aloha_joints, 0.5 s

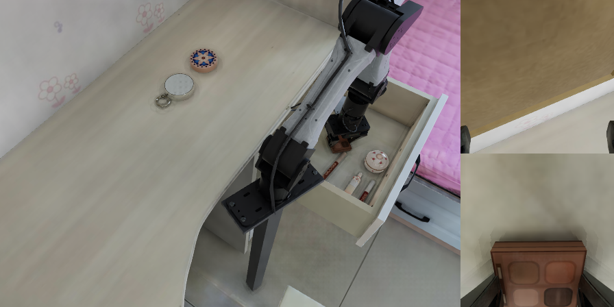R joints -76 140 63 -14 0 -54, 81 -631 52, -1 1 -100, -37 -93 -1, 54. L joints -23 53 66 -48 -20 -12, 278 250 545, 85 0 -53, -1 -100 -1, 98. Camera -240 -36 946, 44 -30 -85, -56 -83 0
[-0.408, 0.928, 1.160, -0.831, -0.344, -0.212, 1.00, -1.324, 2.441, 1.096, -0.239, 0.000, -0.941, 0.55]

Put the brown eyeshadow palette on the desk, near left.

[-0.408, 0.928, 1.160, -0.831, -0.344, -0.212, 1.00, -1.266, 1.974, 1.041, -0.634, -0.005, -0.911, 0.13]
